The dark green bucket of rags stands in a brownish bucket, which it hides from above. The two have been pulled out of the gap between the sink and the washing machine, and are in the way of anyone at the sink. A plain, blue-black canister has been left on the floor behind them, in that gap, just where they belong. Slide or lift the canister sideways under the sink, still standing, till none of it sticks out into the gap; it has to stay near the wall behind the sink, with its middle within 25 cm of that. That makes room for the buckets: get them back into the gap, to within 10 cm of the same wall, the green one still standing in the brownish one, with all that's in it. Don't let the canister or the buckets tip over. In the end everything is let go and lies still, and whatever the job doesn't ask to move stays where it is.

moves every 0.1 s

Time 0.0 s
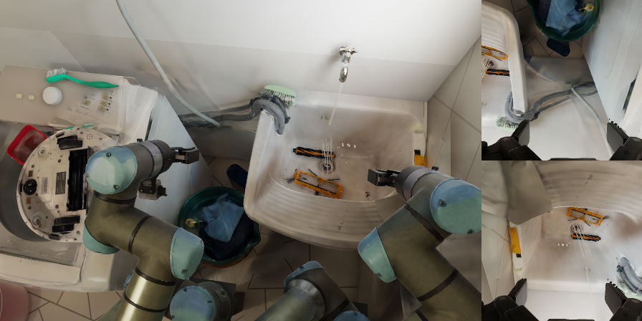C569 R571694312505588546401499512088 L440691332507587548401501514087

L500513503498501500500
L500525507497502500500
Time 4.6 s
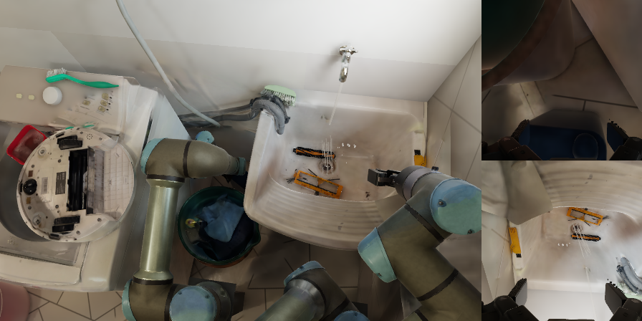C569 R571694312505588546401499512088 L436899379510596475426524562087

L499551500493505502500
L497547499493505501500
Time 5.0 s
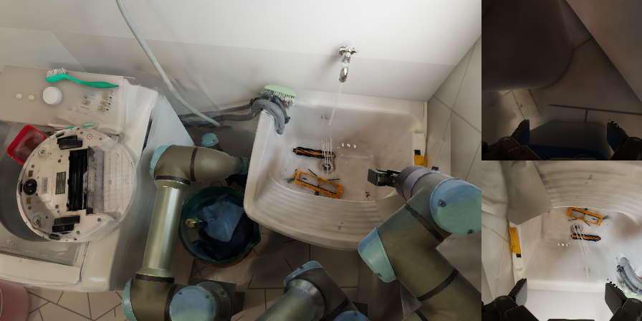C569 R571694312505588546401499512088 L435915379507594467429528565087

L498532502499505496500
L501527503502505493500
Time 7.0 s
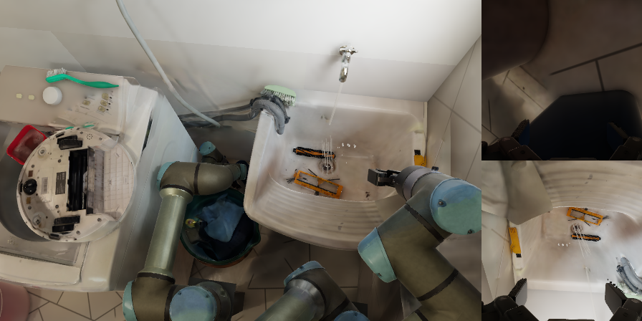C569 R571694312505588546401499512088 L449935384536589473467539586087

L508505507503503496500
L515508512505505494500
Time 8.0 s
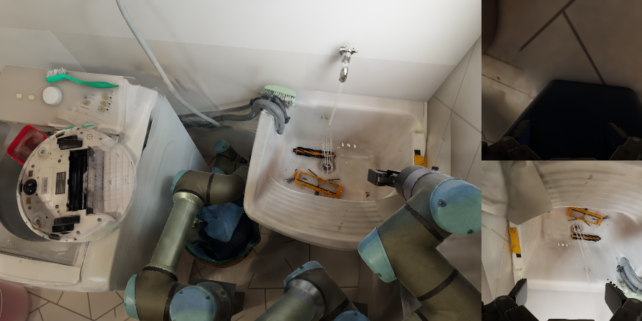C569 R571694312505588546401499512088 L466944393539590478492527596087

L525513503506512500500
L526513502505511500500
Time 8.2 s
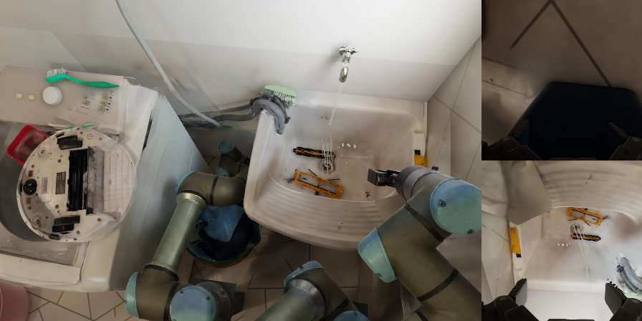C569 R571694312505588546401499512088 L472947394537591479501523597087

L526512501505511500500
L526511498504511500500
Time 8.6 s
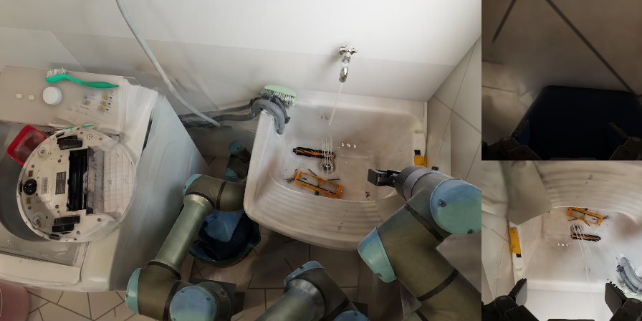C569 R571694312505588546401499512088 L480951394534592479513518598087

L527510495504507499500
L527508493503505498500
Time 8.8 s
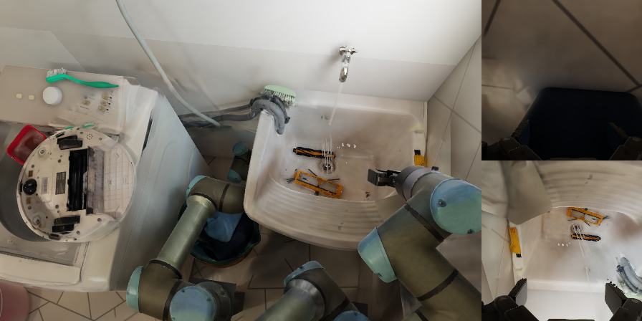C569 R571694312505588546401499512088 L487953392534592480518515597087

L527508492503504498500
L522507492502502499500
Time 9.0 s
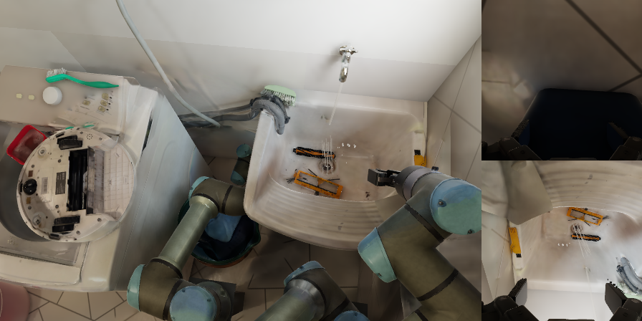C569 R571694312505588546401499512088 L490954391535592481520513597087

L519506493502502499500
L510503497
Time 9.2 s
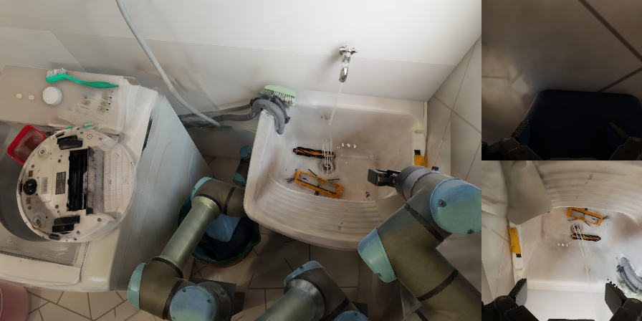C569 R571694312505588546401499512088 L494955390535592481521512597087

L504502499
hold
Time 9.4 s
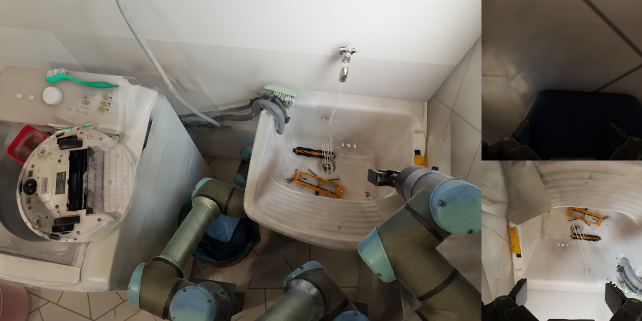C569 R571694312505588546401499512088 L495955390535592482522511597087

hold
hold
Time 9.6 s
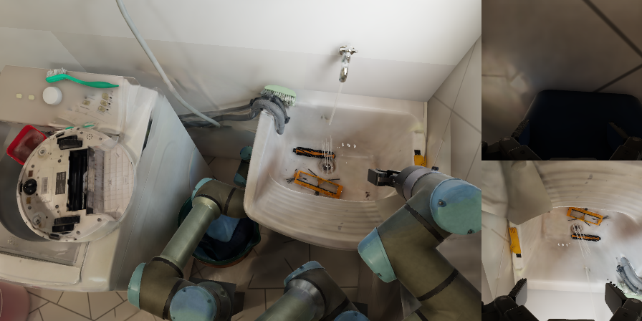C569 R571694312505588546401499512088 L495956390535592482522511597087

hold
L494496503499499499500
L488491507499497499500
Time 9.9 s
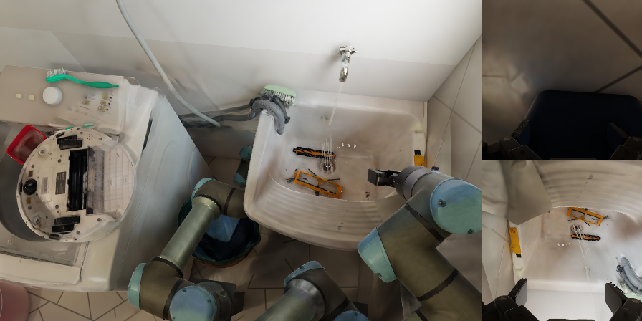C569 R571694312505588546401499512088 L494955390536591481521512597087

L477483513498495498500
L471478517498494498500
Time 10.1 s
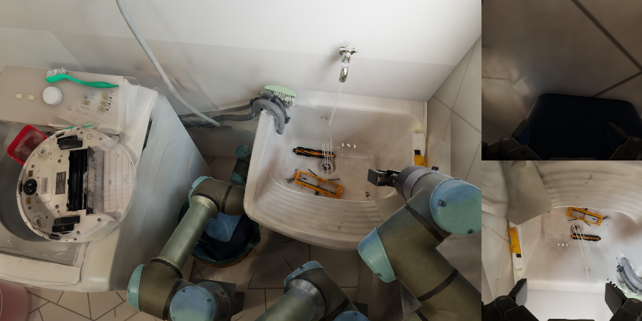C569 R571694312505588546401499512088 L489952392537591481518513598087

L465474517497494497500
L464473515498494498500
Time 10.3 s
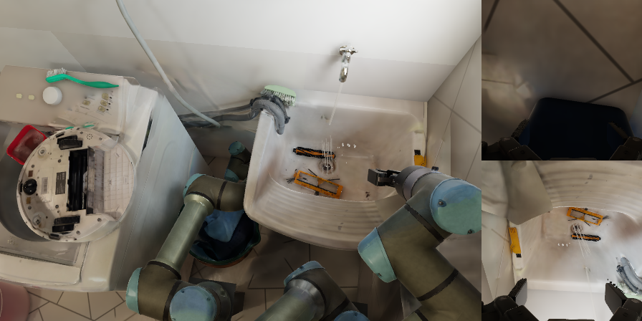C569 R571694312505588546401499512088 L485949394539590481515514598087

L461471512498495498500
L460470509499495499500
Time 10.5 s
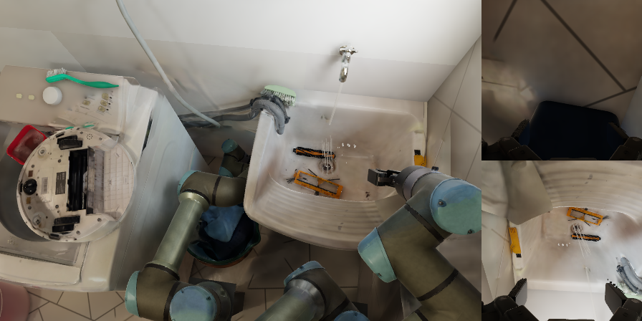C569 R571694312505588546401499512088 L476943396541589481511516598087

L459464503500496501500
L460460498501497503500
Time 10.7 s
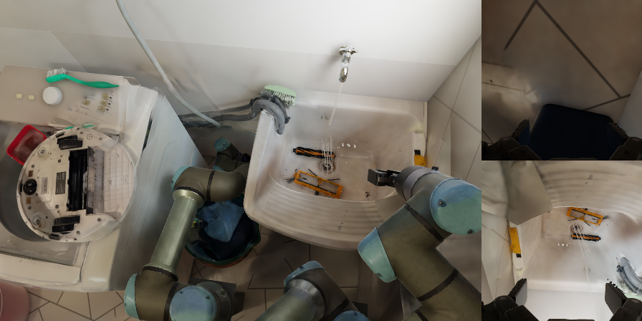C569 R571694312505588546401499512088 L468937396541589482509516598087

L465452491501500504487
L471449488502501505487
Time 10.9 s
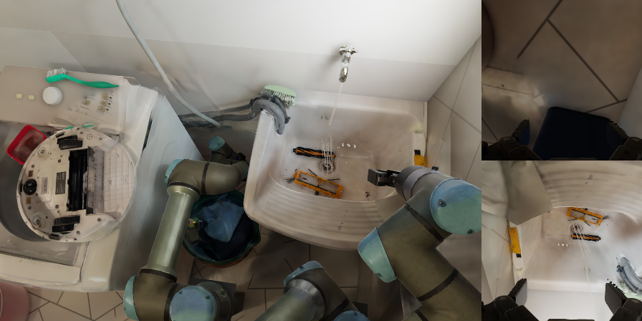C569 R571694312505588546401499512088 L462929394538591482508516598081

L479443487502503505476
L484441489503503505488
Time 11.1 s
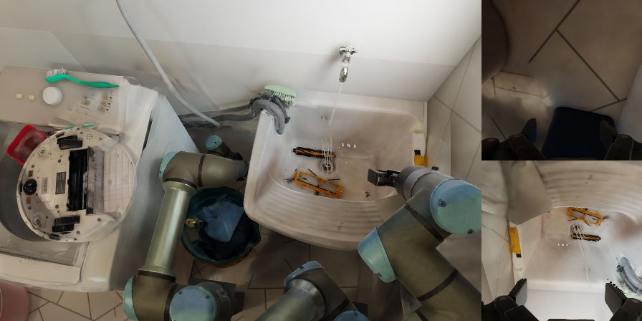C569 R571694312505588546401499512088 L458918391535592482509515598069

L489439490503504503479
L491439490503503503489
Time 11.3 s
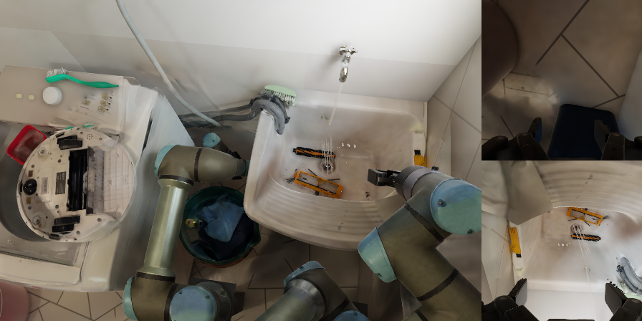C569 R571694312505588546401499512088 L456910389533593483511514598063

L493439491503503502481
L494438491503503502490
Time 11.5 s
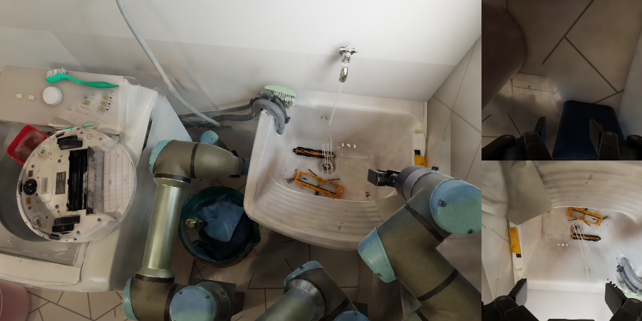C569 R571694312505588546401499512088 L455897386531594484513513598049

L494438492503503501491
L494438492503502501500
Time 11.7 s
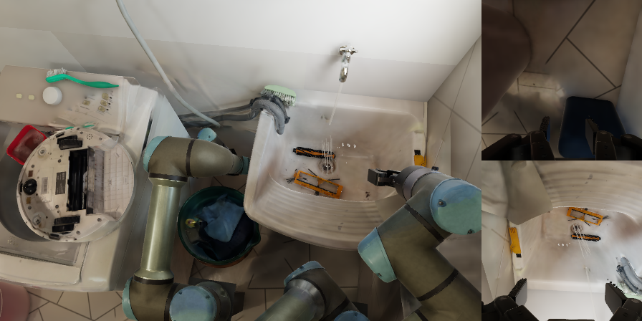C569 R571694312505588546401499512088 L454886384530594485515511598044

L492439492503501501500
L491439491504501500500
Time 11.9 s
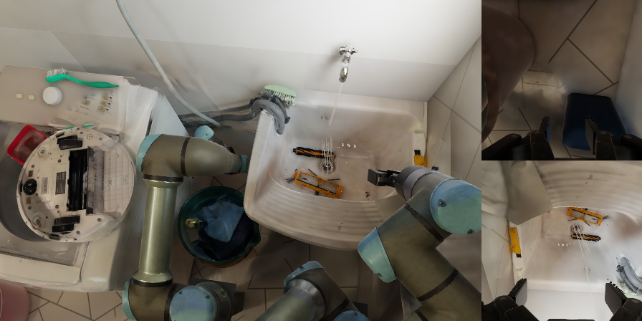C569 R571694312505588546401499512088 L453878383530594486515510598044

L489440489504501500500
L488441487504501500500
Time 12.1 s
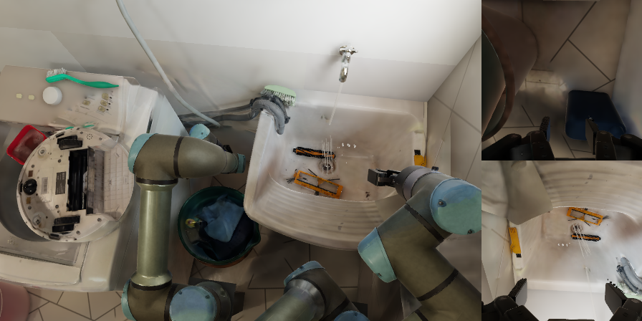C569 R571694312505588546401499512088 L450864380530595488516507598044

L486445481503501501500
L484449478
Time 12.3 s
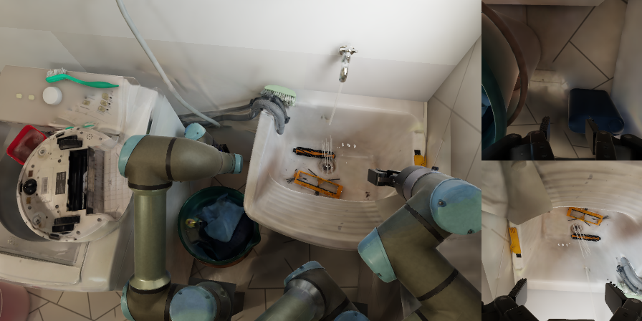C569 R571694312505588546401499512088 L449857378529595489516506598044

L483458471
L482463467501501501500
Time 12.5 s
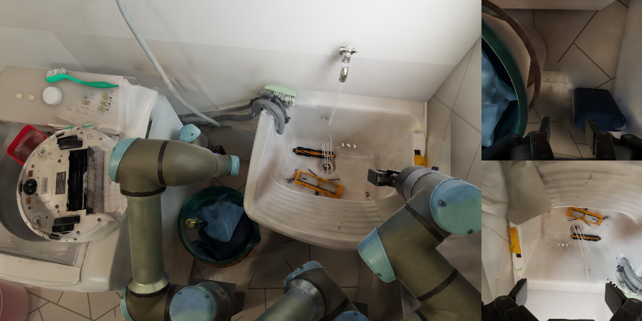C569 R571694312505588546401499512088 L445847371529595490517506598044

L482474461500501502500
L483479460499501503500
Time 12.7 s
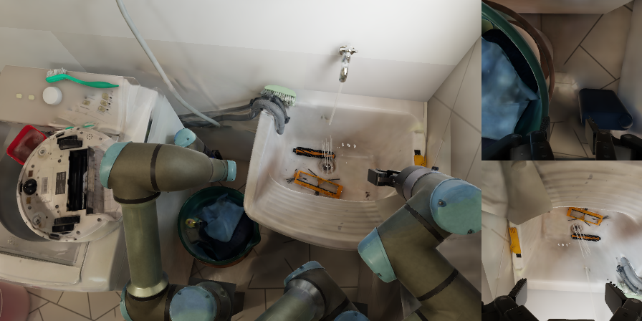C569 R571694312505588546401499512088 L442842363528596489518506598044

L486489464498501503500
L489493470498501502500
